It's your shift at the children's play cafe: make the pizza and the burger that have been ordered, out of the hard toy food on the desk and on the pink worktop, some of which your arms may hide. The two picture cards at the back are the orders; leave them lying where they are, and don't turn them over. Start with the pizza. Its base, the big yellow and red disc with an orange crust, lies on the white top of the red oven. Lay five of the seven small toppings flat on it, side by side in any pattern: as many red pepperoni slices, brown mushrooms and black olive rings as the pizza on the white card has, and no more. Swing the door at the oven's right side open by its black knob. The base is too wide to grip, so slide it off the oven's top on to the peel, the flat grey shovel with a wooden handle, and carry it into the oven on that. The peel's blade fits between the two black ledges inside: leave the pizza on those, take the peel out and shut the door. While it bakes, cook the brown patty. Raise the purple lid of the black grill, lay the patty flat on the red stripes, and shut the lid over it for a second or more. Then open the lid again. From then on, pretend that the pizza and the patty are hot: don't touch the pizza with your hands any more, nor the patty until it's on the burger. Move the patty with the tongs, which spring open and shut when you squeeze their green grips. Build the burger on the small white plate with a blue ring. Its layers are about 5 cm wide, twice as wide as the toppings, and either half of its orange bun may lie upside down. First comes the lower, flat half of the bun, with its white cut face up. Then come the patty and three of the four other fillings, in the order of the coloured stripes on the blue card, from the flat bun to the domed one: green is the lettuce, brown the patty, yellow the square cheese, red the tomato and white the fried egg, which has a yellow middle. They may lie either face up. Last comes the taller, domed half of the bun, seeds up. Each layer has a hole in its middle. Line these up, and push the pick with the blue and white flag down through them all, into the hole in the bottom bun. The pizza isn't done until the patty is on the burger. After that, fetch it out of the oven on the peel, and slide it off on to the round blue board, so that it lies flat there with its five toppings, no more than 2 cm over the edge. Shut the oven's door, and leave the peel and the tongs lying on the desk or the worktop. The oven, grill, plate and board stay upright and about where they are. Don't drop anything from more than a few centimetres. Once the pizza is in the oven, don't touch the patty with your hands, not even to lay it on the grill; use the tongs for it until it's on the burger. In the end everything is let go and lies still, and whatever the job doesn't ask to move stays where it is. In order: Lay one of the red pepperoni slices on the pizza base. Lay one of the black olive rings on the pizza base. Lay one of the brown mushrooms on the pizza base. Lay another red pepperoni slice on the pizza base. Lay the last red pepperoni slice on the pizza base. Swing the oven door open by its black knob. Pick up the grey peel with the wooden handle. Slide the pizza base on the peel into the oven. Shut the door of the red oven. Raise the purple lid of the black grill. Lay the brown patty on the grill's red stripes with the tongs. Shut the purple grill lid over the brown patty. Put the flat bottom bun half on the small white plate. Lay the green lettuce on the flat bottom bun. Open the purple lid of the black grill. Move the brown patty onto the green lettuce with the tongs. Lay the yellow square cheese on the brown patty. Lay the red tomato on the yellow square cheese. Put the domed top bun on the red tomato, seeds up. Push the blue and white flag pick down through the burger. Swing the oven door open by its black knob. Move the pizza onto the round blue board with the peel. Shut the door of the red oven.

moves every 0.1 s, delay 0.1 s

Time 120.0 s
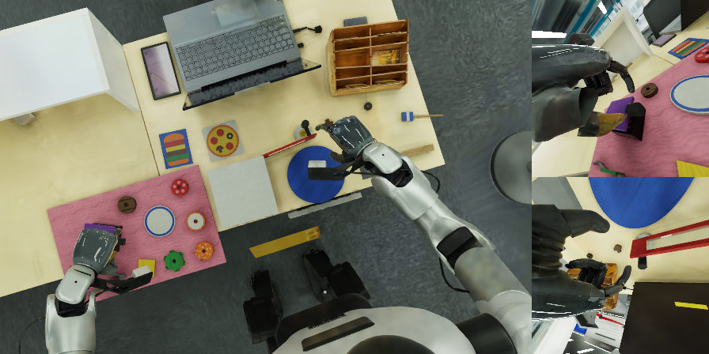C586 R539795297465593506447475581068e615757231 L403795229482598502490500401045e412723150

R497501500
hold
hold
hold
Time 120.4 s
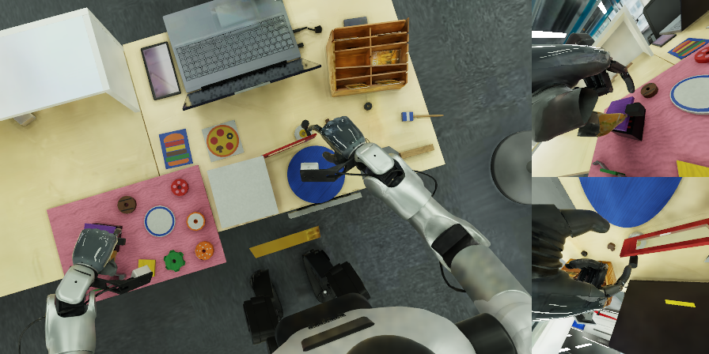C586 R538795297466594506446475581068e613757232 L403795229482598502490500401045e412723150

R501512499
R502523498
R504520491
R505510485
R507504476
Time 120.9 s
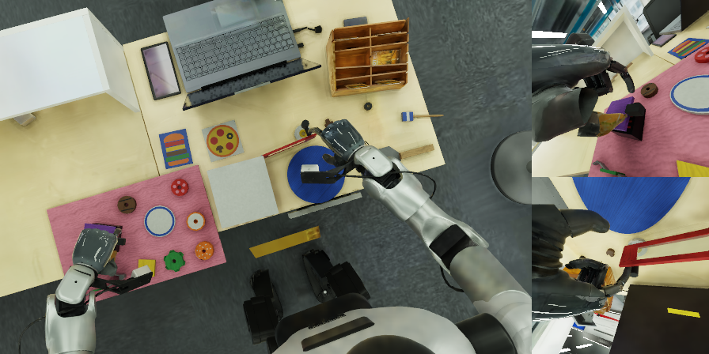C586 R539801295466594506447475581068e614758229 L403795229482598502490500401045e412723150

R510502470
R509503464
R507503464
R503503463
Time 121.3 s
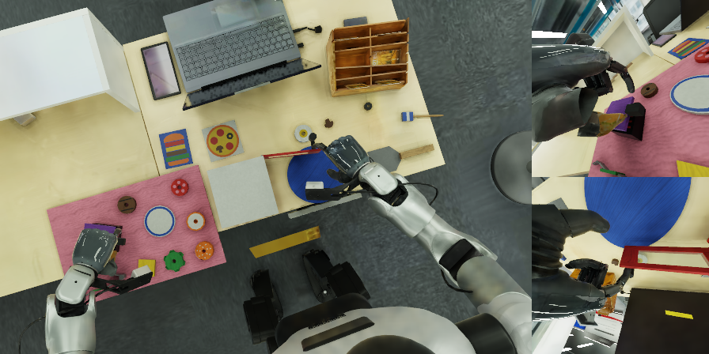C586 R542801282465594506447475581068e619760221 L403795229482598502490500401045e412723150

R500502463
R495502463
R493502464
R488501465
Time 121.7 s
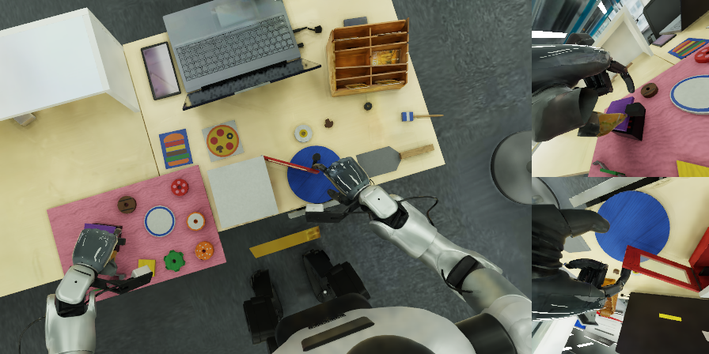C586 R541802269466594507447475581068e622761212 L403795229482598502490500401044e412723150

R485501465
R481500467
R479500469
R476500472e480502477
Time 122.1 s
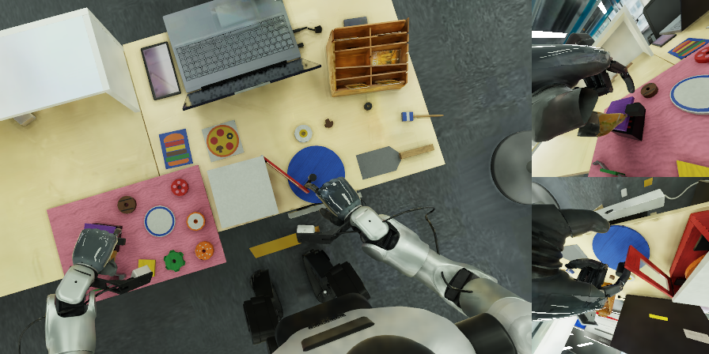C586 R535802256466594507446475581068e618762204 L403795229482598502490500401044e412723150

R474500474e477501477
R472501476
R472501480
R482500488
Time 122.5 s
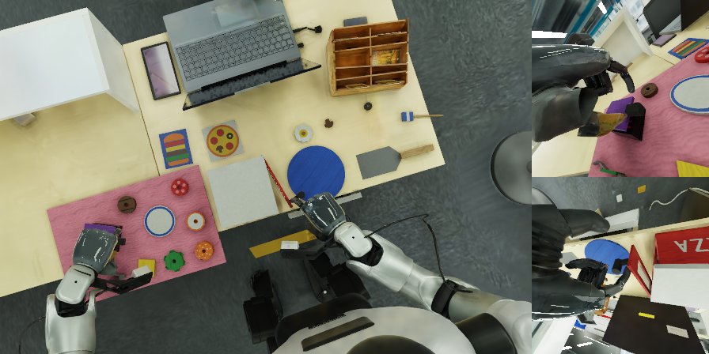C586 R524802247466594506446475581068e611762198 L403795229482598502490500401044e412723150

R488499493
R488500495
R487500494
R489500495
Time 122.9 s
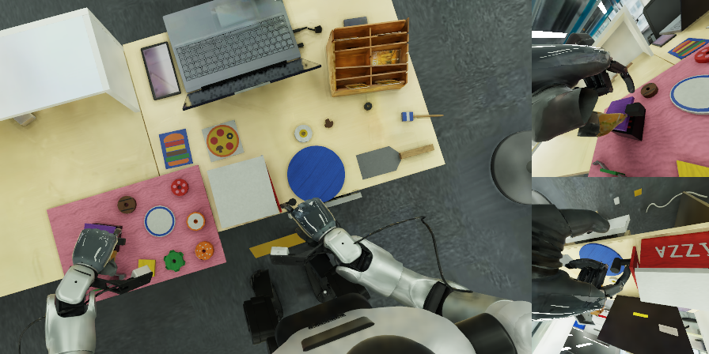C586 R519802245466594506446476581068e607762197 L403795229482598502490500401044e412723150

R498485498
R506469501
R506477501
R503494499
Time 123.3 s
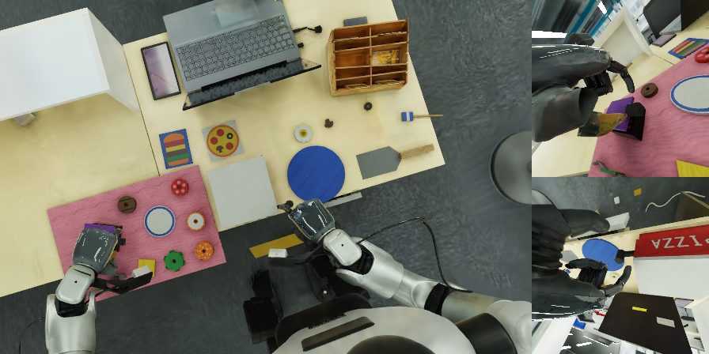C586 R520794245465594506446475581068e607762197 L403795229482598502490500401044e412723150

R501502499
hold
hold
L501508502
L502515505
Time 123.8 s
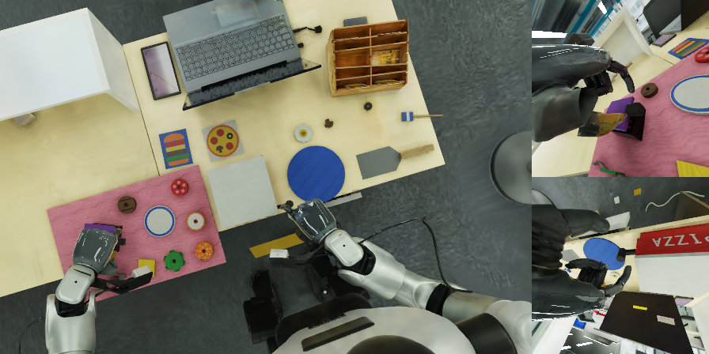C586 R520794245466594506446475581068e607762197 L402795229482598502490500400044e413724151

L504517504
L504515503
L502509501499501500483
L503503501499501500483
